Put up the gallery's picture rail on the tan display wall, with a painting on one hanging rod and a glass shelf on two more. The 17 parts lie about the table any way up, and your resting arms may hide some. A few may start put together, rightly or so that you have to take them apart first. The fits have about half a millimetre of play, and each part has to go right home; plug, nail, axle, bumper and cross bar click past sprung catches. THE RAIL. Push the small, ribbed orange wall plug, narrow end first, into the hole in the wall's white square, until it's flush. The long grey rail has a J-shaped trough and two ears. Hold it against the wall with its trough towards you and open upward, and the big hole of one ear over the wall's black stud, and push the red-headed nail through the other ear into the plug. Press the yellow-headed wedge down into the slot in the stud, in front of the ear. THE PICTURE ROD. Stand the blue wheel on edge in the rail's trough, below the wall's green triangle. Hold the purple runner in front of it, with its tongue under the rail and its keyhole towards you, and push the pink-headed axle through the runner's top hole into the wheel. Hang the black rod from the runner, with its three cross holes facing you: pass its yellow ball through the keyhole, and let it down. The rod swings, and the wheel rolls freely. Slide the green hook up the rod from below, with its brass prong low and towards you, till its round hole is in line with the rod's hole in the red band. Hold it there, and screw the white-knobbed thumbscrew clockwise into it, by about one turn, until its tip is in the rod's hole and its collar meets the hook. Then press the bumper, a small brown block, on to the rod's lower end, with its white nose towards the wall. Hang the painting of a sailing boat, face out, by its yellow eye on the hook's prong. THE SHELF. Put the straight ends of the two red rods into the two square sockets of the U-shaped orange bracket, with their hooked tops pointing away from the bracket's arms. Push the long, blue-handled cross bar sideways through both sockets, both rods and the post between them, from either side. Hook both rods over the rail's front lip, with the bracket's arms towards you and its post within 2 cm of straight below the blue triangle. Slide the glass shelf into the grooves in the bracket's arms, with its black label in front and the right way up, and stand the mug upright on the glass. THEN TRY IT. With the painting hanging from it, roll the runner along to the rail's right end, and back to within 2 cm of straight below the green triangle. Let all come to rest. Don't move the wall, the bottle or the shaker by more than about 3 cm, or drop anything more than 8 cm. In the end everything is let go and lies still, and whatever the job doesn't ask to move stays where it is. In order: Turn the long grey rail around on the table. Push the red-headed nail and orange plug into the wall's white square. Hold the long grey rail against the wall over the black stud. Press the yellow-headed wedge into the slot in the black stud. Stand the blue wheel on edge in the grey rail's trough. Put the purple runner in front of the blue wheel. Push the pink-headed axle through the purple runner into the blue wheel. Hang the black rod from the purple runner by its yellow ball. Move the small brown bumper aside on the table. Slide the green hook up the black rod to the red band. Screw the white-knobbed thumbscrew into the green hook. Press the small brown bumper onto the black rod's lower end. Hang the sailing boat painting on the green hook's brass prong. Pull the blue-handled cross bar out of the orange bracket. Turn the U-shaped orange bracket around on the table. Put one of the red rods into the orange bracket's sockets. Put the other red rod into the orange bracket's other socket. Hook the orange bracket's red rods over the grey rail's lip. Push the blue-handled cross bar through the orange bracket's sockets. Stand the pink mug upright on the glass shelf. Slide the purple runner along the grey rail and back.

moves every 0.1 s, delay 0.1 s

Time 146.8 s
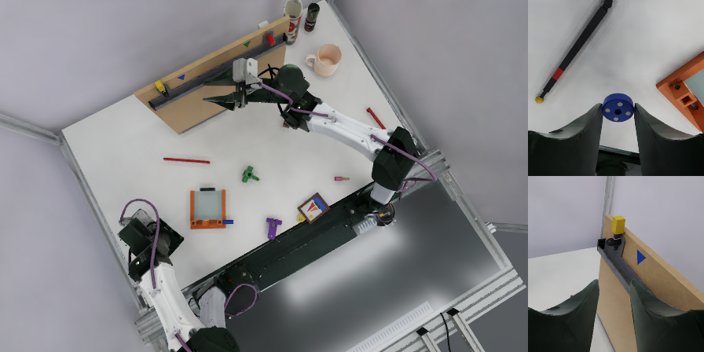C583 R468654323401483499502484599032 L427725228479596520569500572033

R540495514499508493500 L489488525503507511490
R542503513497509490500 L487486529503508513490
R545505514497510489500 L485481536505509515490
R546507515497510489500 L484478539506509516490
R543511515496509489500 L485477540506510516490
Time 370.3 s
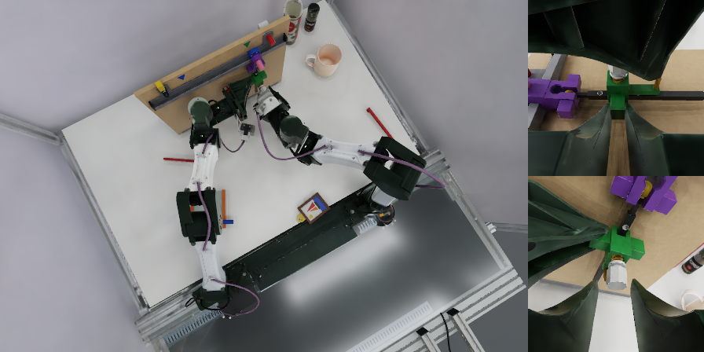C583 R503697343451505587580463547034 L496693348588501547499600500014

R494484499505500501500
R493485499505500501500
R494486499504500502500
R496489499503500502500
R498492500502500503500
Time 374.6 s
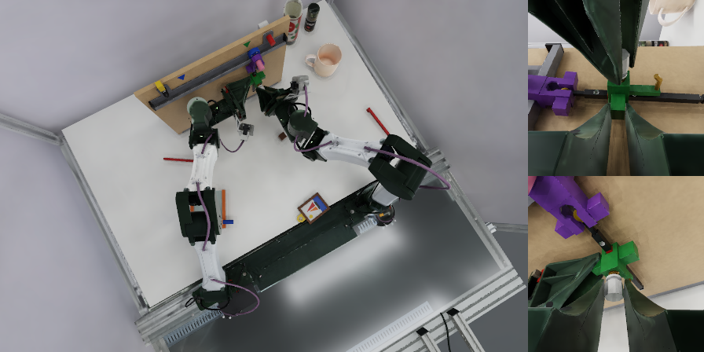C583 R501694344454500589573556539019 L495694348588501548499600499014

R505502500482499534490 L501497499
R505502500482499533490 L501498500
R505502500482499533490 L501498500
R505503500482499533490 L500498500
R505503501483499533490
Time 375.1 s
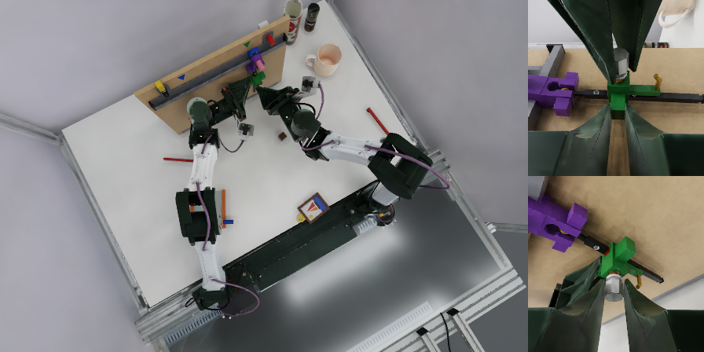C583 R502693343454500589550582526019 L495694348588501547500600499014

R505504501483499532490
R505504501483499531490
R504505501483499532490
R504505500483499533490
R504504500482498533490
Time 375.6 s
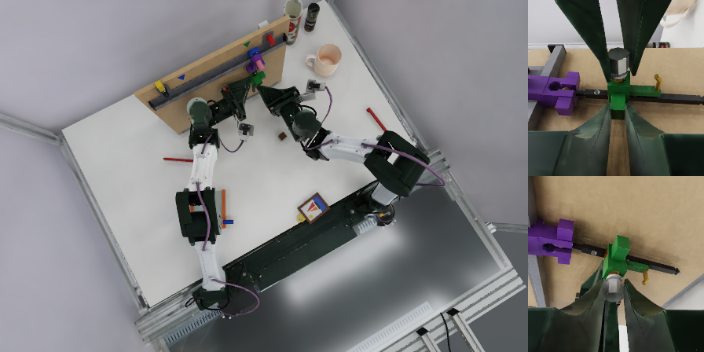C583 R502694344454500589520597511018 L495693348588501547499600500014

R504504500482498533490
R504504499482498533490
R504504499482498534490
R504504499482498533490
R504504499482498533490
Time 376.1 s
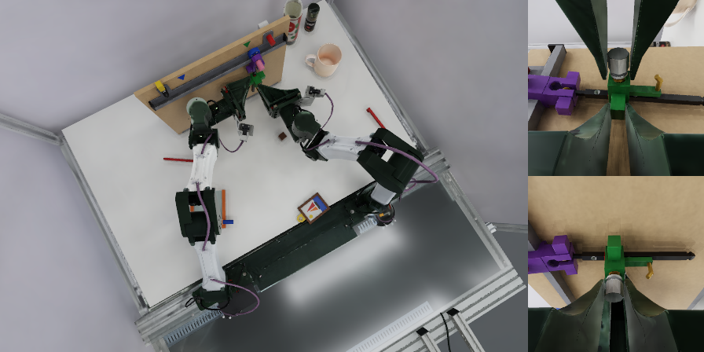C583 R501694344455500589488599494019 L495693348588501547499600500014

R504504498486498525516
R504504498491499517516
R504503498494499510516
R504504499496499506500 L498500502
R505504499497499504500 L496500503
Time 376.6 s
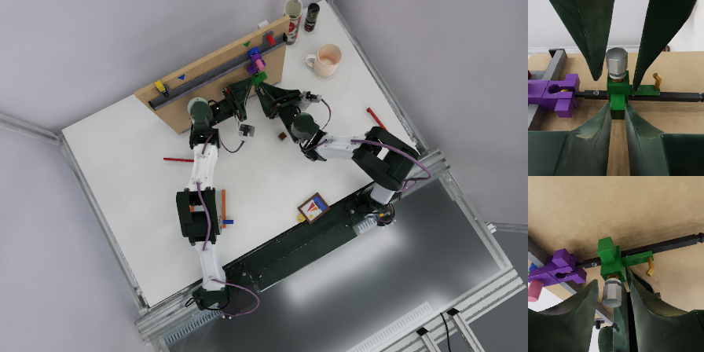C583 R501694344454500589469594484034 L496693347589501546499600500014

R505504499498499503500 L496500503
R504504498 L496500503
R503503499503499493500 L497500503
R502501500507500485500 L497500502
R502499501512500478500 L498500502
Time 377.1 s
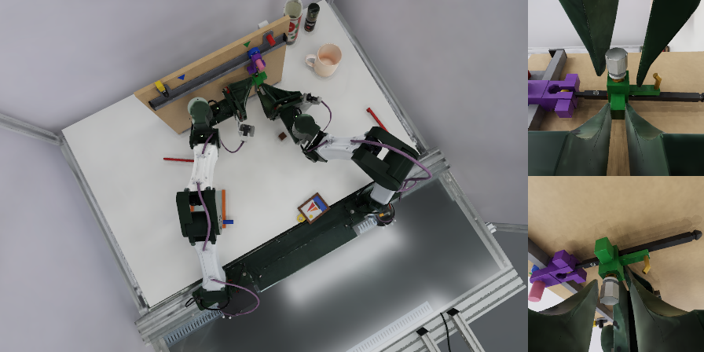C583 R502695343454500589469594484034 L496693347589501546499600500014

R502498501514500473500 L498500502
R502496501515500471500
R501494500516500469500
R500494499516499468500
R499495499516499468500
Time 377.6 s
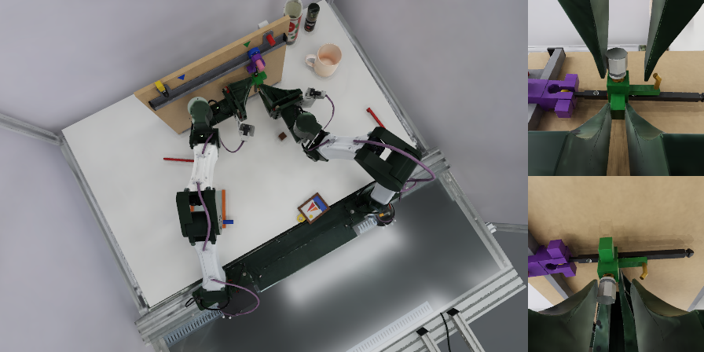C583 R503695344454499589496600499034 L496694348589501546499600499014

R499495499516499467500
R499495500516500467500
R498495500516500467500
R497495500516500467500
R498495501516500467500
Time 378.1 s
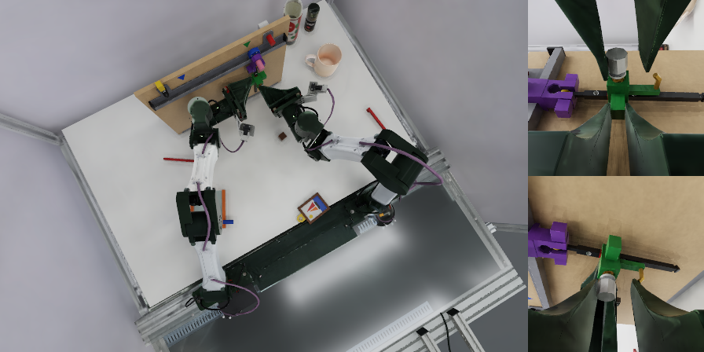C583 R503695344454499589524596514034 L496694348588501547499600499014

R498495500516500466500
R498495499516500466500
R497495498516500466500
R497496498516500466500
R498495499516500467500
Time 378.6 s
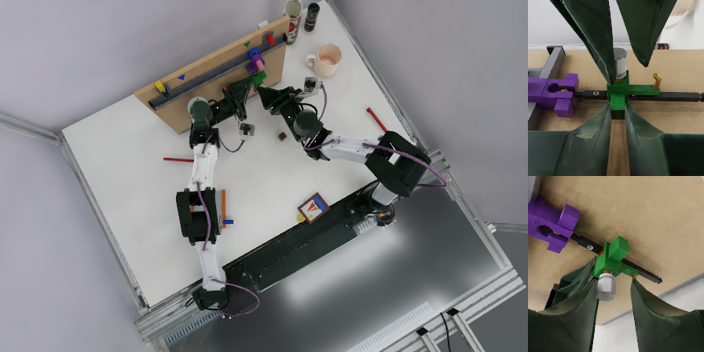C583 R503695344452499588556577531034 L495694348588501547499600499014

R499494500516501467500
R500493500516502468500
R500492500516502468500
R501491500517502468500
R501489500517502468500
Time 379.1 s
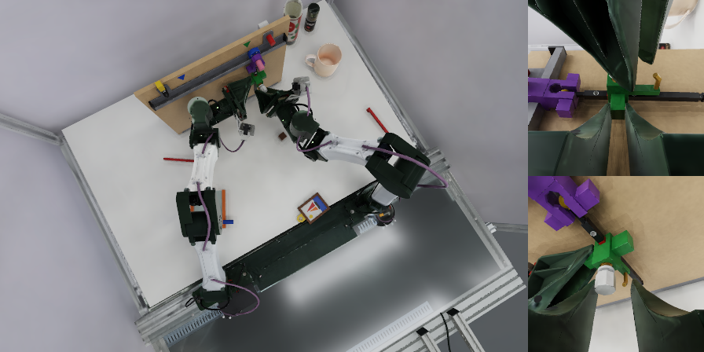C583 R502697343451501587577548542034 L495693348588501547499600500014

R501487501517502469500 L500502499
R500485501517502470500 L500502500
R499485501517501470500 L500503500
R500486501518501470500 L500503499
R500488500517501470500 L500503500
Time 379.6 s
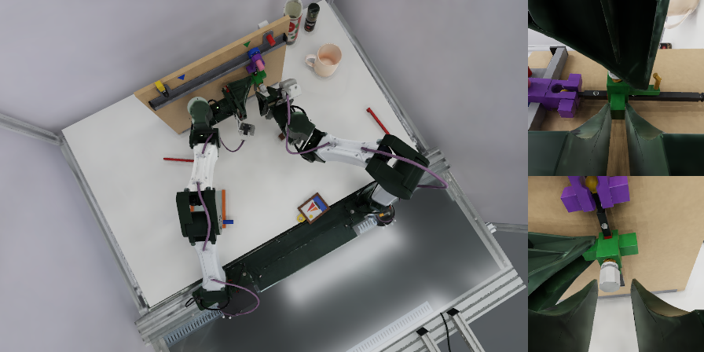C583 R502697343451502587587513548034 L495693348588501547499600500014

R500489500513502477500 L500503500
R499489501509502485500 L500503500
R499490501506502491500 L500503500
R499492502504502494500 L500503499
R499492501503501496500 L500503500
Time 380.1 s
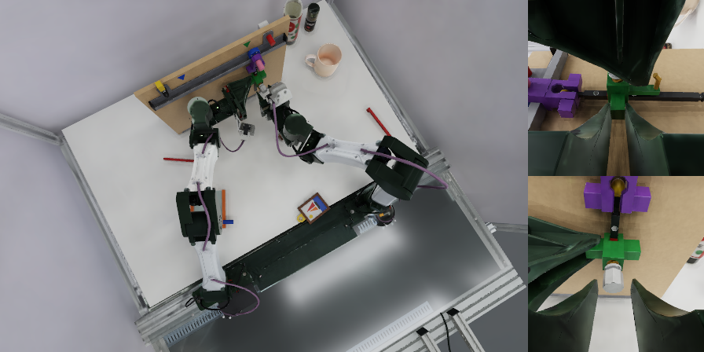C583 R503696343452501587587494548034 L495693348588501547499600500014

R498492501502501497500 L500503500
R498493500 L500503500
R498495500 L500502500
R500498499 L500502499
L500503500
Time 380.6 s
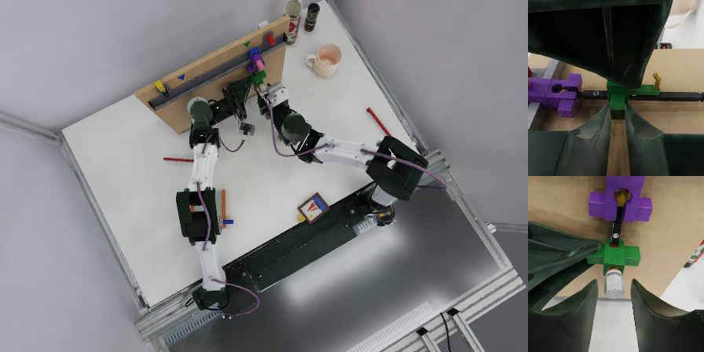C583 R502694344452501588587490548034 L495693348588501547499600500014

L500502500
R500498500 L500502500
R500497500 L500502500
R500497500 L500502500
R500497500 L500502500
R500497500
R500497500
R500497500
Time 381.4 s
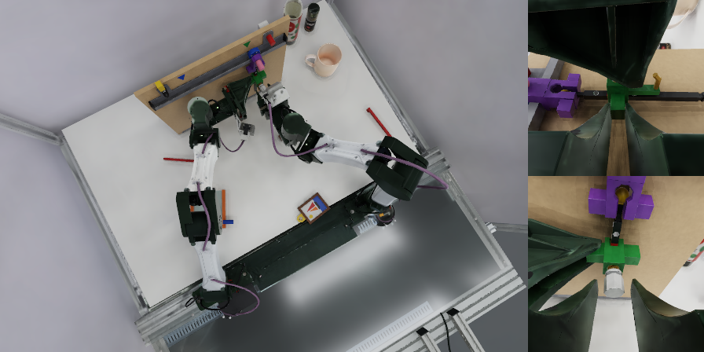C583 R502694344452502588587489547034 L495693348588501547499600500014

R500497500504500493500
R499498500508500486500
R499498499512500479500
R499499499514500475500
R499502500510500480500
R500504501507501486500
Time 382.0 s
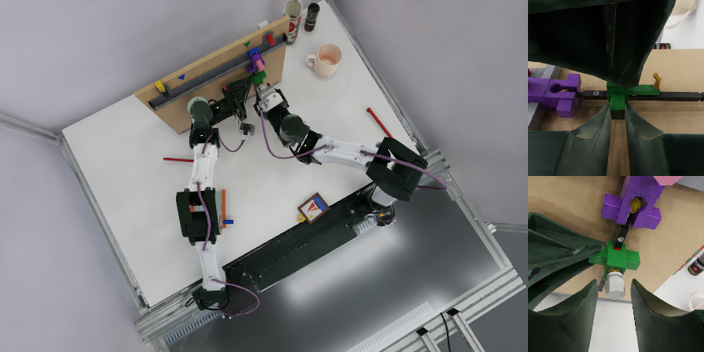C583 R502692343452500588583468546034 L495693348588501547499600500014

R500506502503501492500
R500508502501501495500
R499508501501501496500
R499508501500500497500
R499508501
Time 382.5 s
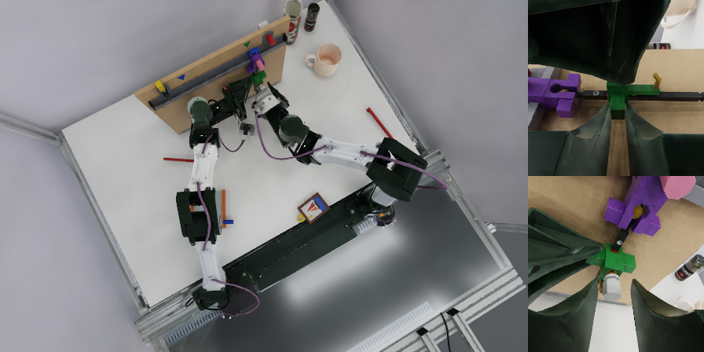C583 R502692343452500588582463544034 L495693348588501547499600500014

R498508501
R499506500
R499503500
hold
hold
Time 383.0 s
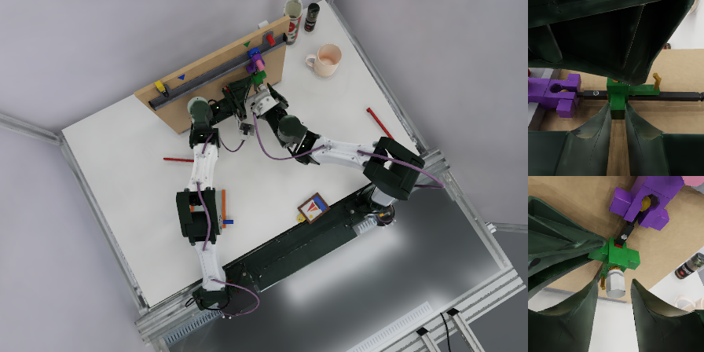C583 R502694343453502588581461544034 L495693348588501547499600500014

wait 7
R500498499502499496500
R500497499504498492500
R500497499504498492466
R500497499503499494466
R500498499502499496478
R499498499501499498484
R499498498501499498483
